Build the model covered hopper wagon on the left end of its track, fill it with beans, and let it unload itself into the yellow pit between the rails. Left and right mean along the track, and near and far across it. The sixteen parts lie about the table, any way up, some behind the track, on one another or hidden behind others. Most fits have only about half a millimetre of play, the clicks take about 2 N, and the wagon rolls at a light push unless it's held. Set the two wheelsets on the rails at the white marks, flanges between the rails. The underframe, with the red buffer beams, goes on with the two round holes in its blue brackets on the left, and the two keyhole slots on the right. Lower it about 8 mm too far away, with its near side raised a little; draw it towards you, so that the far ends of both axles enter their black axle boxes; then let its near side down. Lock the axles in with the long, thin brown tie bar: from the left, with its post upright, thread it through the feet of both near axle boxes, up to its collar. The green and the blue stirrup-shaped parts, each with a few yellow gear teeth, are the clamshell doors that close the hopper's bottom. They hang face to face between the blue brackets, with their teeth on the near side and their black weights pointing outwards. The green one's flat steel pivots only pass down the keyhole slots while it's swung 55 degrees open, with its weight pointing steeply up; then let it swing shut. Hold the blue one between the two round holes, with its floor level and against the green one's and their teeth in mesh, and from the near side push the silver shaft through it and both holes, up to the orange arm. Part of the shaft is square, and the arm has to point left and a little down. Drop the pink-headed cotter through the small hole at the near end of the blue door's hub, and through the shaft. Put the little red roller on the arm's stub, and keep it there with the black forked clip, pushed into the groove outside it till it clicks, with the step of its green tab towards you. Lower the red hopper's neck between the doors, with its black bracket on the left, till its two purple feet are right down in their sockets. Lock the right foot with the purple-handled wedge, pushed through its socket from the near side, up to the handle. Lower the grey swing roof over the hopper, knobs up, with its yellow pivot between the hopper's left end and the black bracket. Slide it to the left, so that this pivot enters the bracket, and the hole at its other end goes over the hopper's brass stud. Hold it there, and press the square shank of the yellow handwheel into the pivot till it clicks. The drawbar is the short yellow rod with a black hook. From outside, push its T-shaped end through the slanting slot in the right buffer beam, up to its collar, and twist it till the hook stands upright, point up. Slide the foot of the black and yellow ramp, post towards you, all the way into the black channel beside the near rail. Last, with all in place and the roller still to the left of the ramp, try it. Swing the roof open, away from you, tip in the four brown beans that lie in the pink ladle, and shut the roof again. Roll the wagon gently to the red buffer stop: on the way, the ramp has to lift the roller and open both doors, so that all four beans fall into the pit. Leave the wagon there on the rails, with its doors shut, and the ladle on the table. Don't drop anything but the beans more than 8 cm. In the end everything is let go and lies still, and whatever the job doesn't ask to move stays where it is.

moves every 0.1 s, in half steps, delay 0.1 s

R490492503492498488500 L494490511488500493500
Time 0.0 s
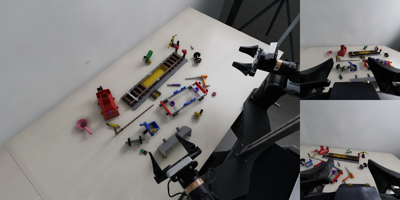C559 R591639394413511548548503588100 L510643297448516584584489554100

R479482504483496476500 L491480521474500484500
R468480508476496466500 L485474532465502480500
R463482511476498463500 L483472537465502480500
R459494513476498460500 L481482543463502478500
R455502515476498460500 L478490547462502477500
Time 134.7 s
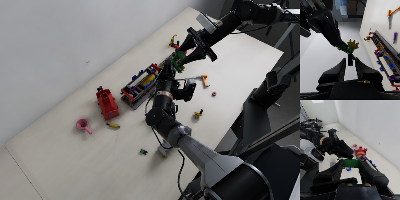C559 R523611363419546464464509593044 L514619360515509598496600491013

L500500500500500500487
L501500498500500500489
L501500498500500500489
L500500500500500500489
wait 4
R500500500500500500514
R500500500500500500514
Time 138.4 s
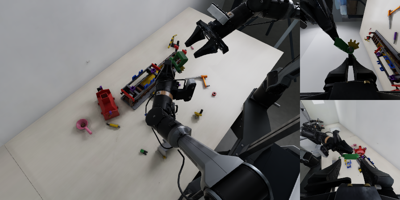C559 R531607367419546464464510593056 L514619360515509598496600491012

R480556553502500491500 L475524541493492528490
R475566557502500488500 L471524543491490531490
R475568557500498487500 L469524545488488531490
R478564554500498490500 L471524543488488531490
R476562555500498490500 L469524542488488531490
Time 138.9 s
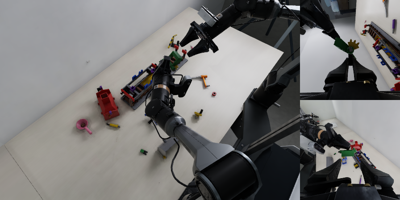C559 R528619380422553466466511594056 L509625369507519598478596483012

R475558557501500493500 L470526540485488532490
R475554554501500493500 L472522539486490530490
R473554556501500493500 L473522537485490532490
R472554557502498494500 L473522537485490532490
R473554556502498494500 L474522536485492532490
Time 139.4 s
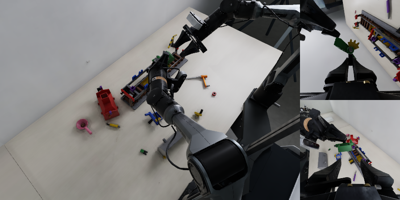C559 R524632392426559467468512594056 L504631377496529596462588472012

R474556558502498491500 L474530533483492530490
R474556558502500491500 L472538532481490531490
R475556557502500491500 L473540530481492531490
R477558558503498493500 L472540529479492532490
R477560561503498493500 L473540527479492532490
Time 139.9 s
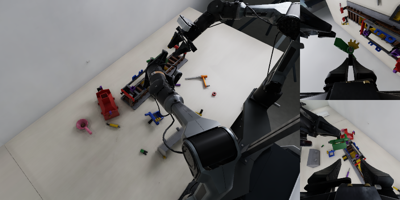C559 R519643404430564469470513594056 L499639383485539591448575459012

R478558559503498493500 L474536526479492532490
R478560559502498491500 L478530524479494532490
R478560559503498490500 L480524522481494531490
R478560557502500491500 L483518522483494530490
R478560559502500491500 L485510522485494532490
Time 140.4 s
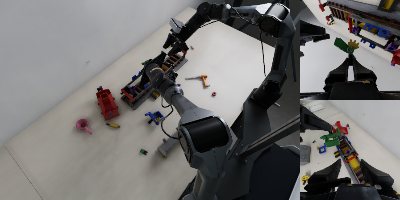C559 R515656416434568470470513595056 L495647388474549583438558447012

R478562559500500490500 L488504521485494534490
R479560558500500490500 L489496520487494536490
R486540537501500493500 L488490521484494539490
R492522517 L487486523481494543490
R495506503 L485494519475494547490
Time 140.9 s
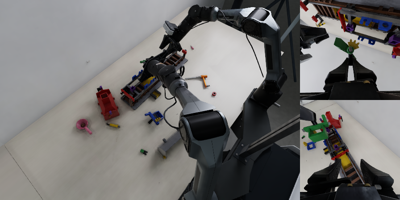C559 R512666426437572471471514595056 L494648394461550578429538440012

R496502499 L486506514472492544490
R496502499 L485514509469490545490
R496502499 L487518507468488543490
R497502498 L492514504468488543490
L494510501467490545490
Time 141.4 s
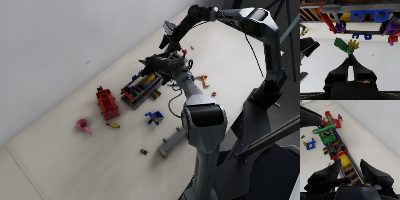C559 R512665426437572471471514595056 L494653397444551565426505433012

L498510496465490544490
L499510494463488542490
L499516492467490538490
L500518490475492531490
L499518489480494525490
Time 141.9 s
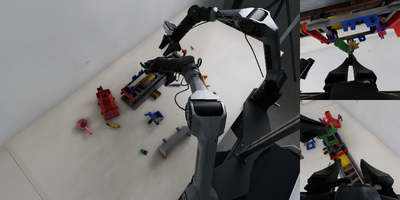C559 R512666426437572471471514595056 L496659397430550551432475431012

L497502495488496518490
L497498498493498515490
L499498502496500512490
L499500502497502510490
L499502502498502509490
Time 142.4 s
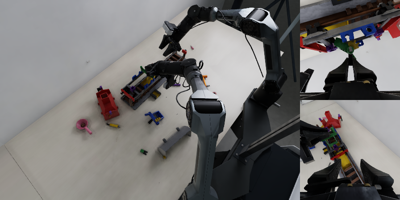C559 R512666426437572471471514595056 L495664396426549547435468431012

L499500502500502510490
L499502502498502509490
L498498499497502510490
L498494499495502509490
L498490499498502509490
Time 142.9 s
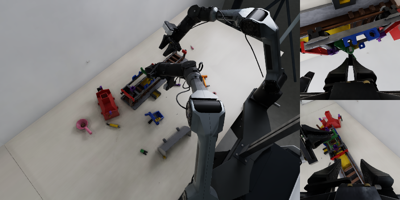C559 R512666426437572471471514595056 L496665397426548547435469430012

L498490499498502509490
L498490499497502507490
L498490499497502507490
L497490498497502507490
L497492498498500506490
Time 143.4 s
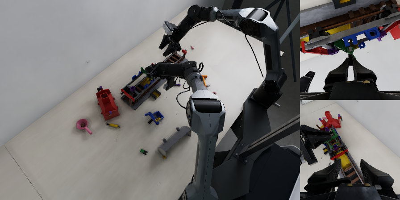C559 R512666426437572471471514595056 L496665397426547548435468431012

L495494496
L497494498
L498496499
hold
hold
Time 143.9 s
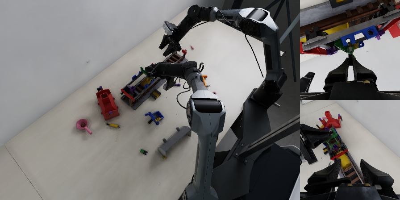C559 R512666426437572471471514595056 L495665396425546547436465431012

hold
L500500500
L498504499503498502490
L499510502
L500516503502500501490
L500522500
L500524500
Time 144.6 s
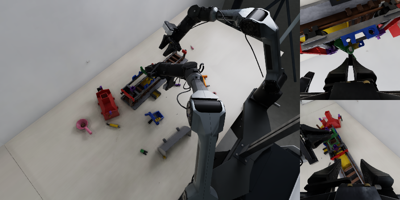C559 R512666426437572471471514595056 L495665397424545547437465431012

L500526500
L502526501
L502524501
L503524500
L501524498
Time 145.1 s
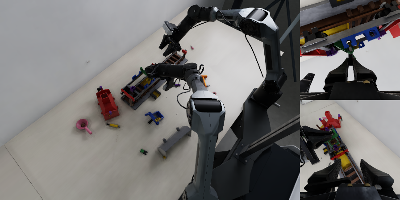C559 R512666426437572471471514595056 L495666397424544547437465431012

L501524498
L501524498
L501524498
L500500500500500500490
L500500500
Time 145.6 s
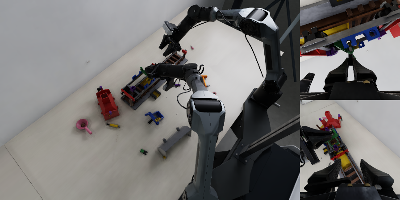C559 R512666426437572471471514595056 L495665397423543548437465431012

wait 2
L498500499
L498498499
L498494499
L500492497
L500492497
L501494498
L501494498
L500492500
L500492500
L500492500
L500492500
L500492500
L500492500
L500494500
L500492500
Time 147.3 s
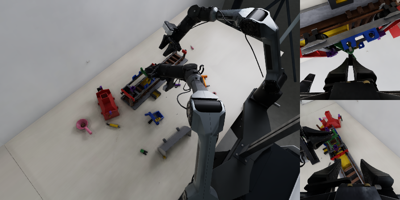C559 R512666426437572471471514595056 L495666396424544547437464431012

L499492502
L499494502
L499496502
L499496502
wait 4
L498498499498498499490
L497500498
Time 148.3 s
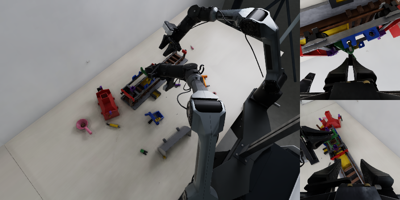C559 R512666426437572471471514595056 L495665397424544548437465431012

L497502498
L497502498
L495502496
L495502496
L495502496
L495502496
L495502496
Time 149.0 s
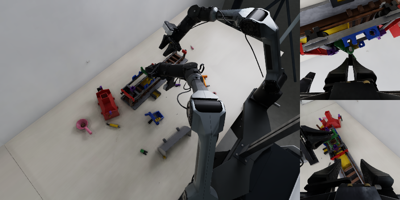C559 R512666426437572471471514595056 L496665397424544547437465431012

L497502498
hold
hold
hold
hold
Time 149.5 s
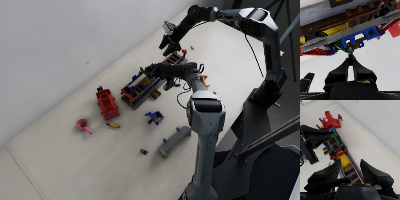C559 R512666426437572471471514595056 L495665396424544547437465431012

L500506500
L502510501501500498490
L502516501
L502520501
L502524501
L502526501
L502524501
L502524501
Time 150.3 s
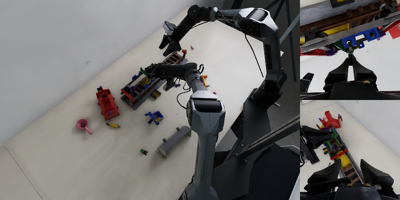C559 R512666426437572471471514595056 L495666396423544547438466430012

L503524500
L503524500
L503524500
L503524500
L504522501
L500500500500500500490
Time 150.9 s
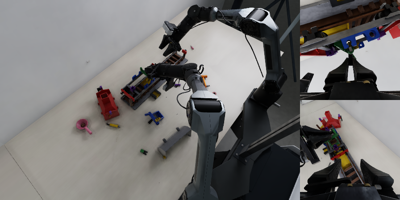C559 R512666426437572471471514595056 L495666397423543547438466430012

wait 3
L500500500
L498498499
L498494499
L498492499
L498492499
L498492499
L498492499
L498492499
L498492499
L498494499
L498492499
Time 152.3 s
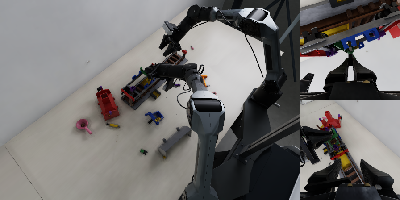C559 R512666426437572471471514595056 L495666396423544547438465430012

L498492499
L500494500
L500492500
L500492500
L500494500
L502494501
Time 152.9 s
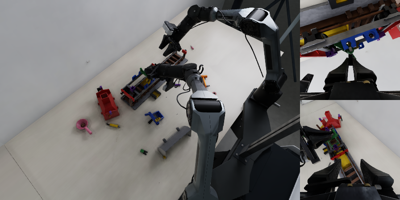C559 R512666426437572471471514595056 L495666396423544546438465430012

L502492501
L502494501
L500494503
L502496501
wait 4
L502500504497502500490
L502502504496504499490
L502500504
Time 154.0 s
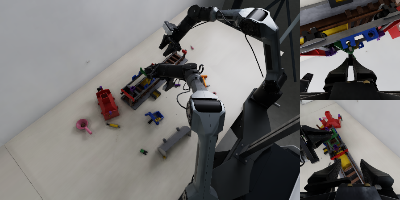C559 R512666426437572471471514595056 L495665396423544547437465430012

L502502504
hold
hold
hold
hold
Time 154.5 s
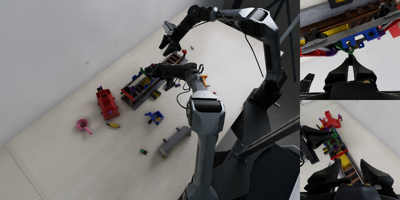C559 R512666426437572471471514595056 L495666396424545547437465431012

hold
L500506500
L500510500
L500514500
L500518500
L502522501
L502528501
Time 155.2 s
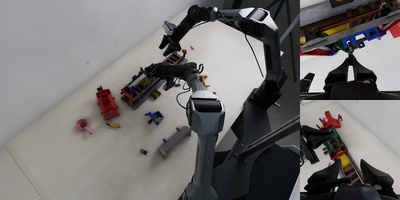C559 R512666426437572471471514595056 L495666397424545547436466431012

L502526501
L502526501
L500500500500500500490
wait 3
L500498500
L498494499
L500488497
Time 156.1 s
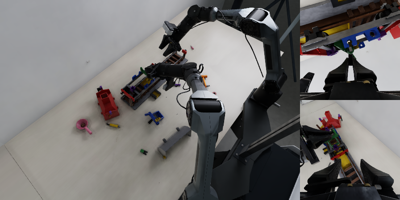C559 R512666426437572471471514595056 L495666397424545547437467430012

L498484499
L500486500
L500490500
L500494497
L500494497
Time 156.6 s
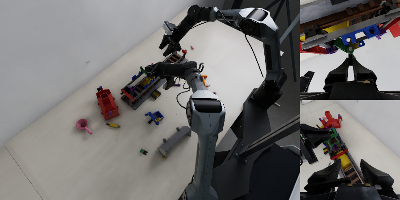C559 R512666426437572471471514595056 L495664397424545547436466431012

L500494497
L500496497
hold
hold
hold
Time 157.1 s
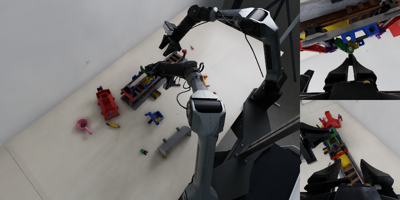C559 R512666426437572471471514595056 L495663397425545548436467430012

hold
L498506496497500500490
L499510494497500498490
L499510494
L500508497
L500504500
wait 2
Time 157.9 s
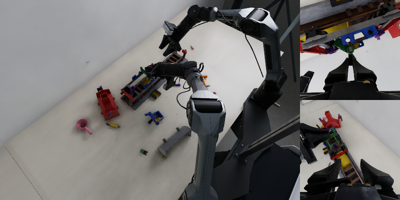C559 R512666426437572471471514595056 L495664396425546547436467431012

L499508502
L499512502
L500516503
L500520503
L500526503
L502530504
L502532504
L503532505
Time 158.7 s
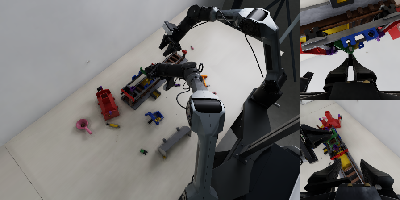C559 R512666426437572471471514595056 L495665396425546547437468430012

L505528504
L505524504
L505522504
L505522504
L505522504
L505522504
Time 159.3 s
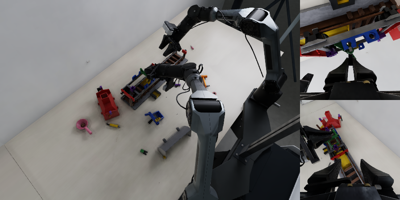C559 R512666426437572471471514595056 L495666396424546547437467430012

L505520504
L500500500500500500490
L500500500
L498488499
L498484499
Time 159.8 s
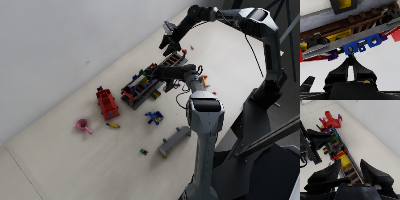C559 R512666426437572471471514595056 L495669396425546547436467431012

L498486499
L498486499502500501526
L498486499502500501526
L498486499502500501520
L497486500
L499488502
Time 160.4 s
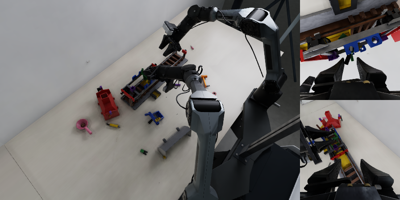C559 R512666426437572471471514595056 L495669396425546547436467430036

L500490500
L498494499
L508492496
L519492492
L528490487
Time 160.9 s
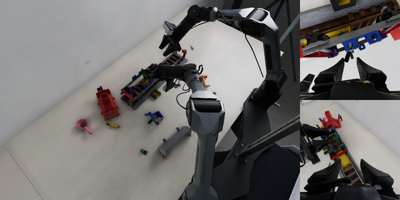C559 R512666426437572471471514595056 L495667396425546547436467430036

L531488481
L532488482
L525490484
L521494486
L518496487
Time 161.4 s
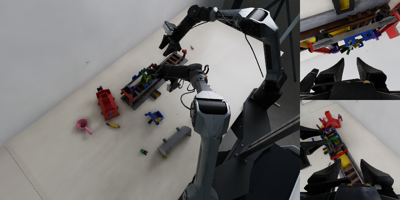C559 R512666426437572471471514595056 L500663394424545548436466431036

L518498487
L518500487
L518498487
L514502488
L510504490
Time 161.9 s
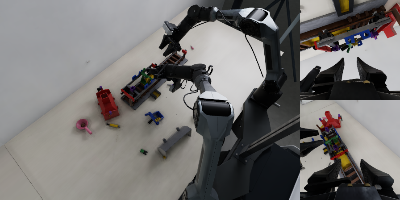C559 R512666426437572471471514595056 L503661392424544548436466431036

L508506493
L505508494
L505508494
L507508495
L505508497
L504504498
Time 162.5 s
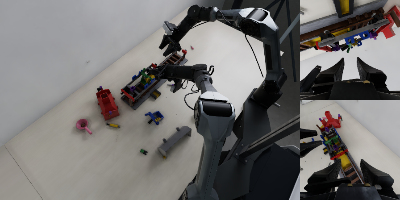C559 R512666426437572471471514595056 L503662391424545547437466430036

hold
hold
hold
hold
L506506502510496490520
L513510503522492482520
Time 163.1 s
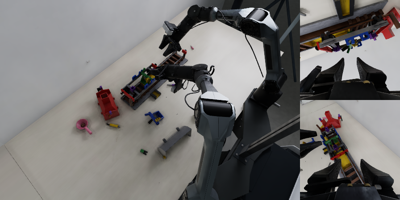C559 R512666426437572471471514595056 L504662391424545547437467430041

L520518503530486473510
L527522504529484467500
L532522505529484464500
L532522505527482463500
L534518509529482464500
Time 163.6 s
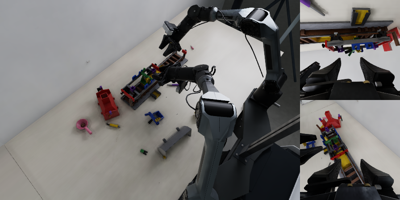C559 R512666426437572471471514595056 L508666390427551546444494417056

L532516511529480464500
L535518510526480464500
L535522510526480464500
L537526509524480463500
L537528509524478463500
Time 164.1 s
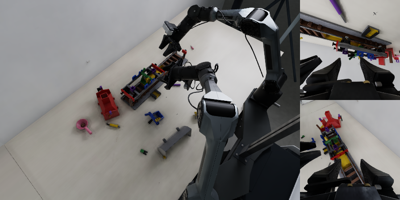C559 R512666426437572471471514595056 L513668390432559544460521411056

L538526510524478463500
L540524511524478463500
L540524511524478463500
L541524510524476463500
L541524510522476463500
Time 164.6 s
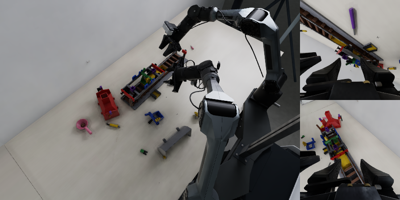C559 R512666426437572471471514595056 L519671390438567542481539410056

L542522511522476463500
L544520512522474463500
L544520512522474463500
L545520511522474463500
L544520509520472462500
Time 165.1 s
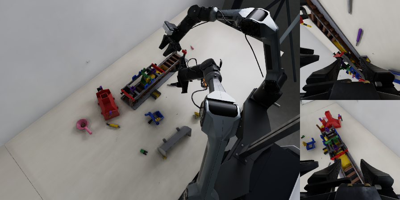C559 R512666426437572471471514595056 L527675390447575540512553416056

L545518511520472462500
L547516512519472464500
L550516512519472464500
L550516512519472464500
L548516510517470463500
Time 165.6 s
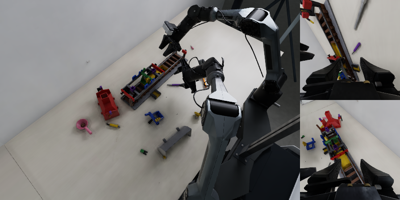C559 R512666426437572471471514595056 L535677390456581538541556428056

L550514512517470463500
L550512512517470463500
L551510513514470463500
L551510513514470463500
L552510511514470463500
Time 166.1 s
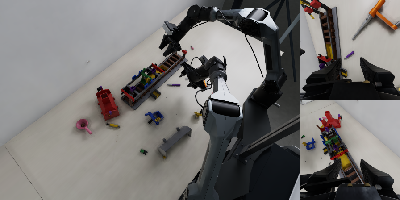C559 R512666426437572471471514595056 L543679391466586537566550444056

L549510509512468463500
L551508510512468463500
L552504511512468463500
L554504510509466463500
L555504511509466463500
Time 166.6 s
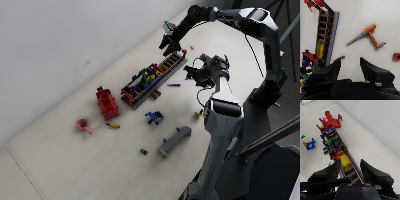C559 R512666426437572471471514595056 L553680391479591536588534467056

L554504510509466463500
L551504507506466464500
L551504507506466464500
L549502509505468465500
L545500508504472470500
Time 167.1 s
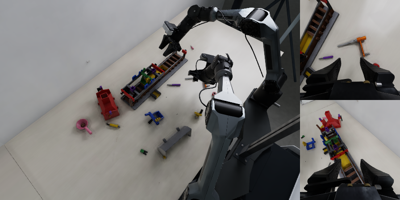C559 R512666426438572471471514595056 L562681391489593535598516488056

L538500510503478474500
L527500508504486483500
L521500509503488487500
L519500508503488487500
L522500507502488484500
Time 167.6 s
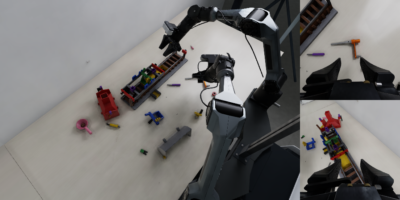C559 R512666426438572471471514595056 L568680391497594535600503501056

L522500507502486484500
L524500509502486484500
L518498509504490488500
L512500510503494493500
L510500510504498495500
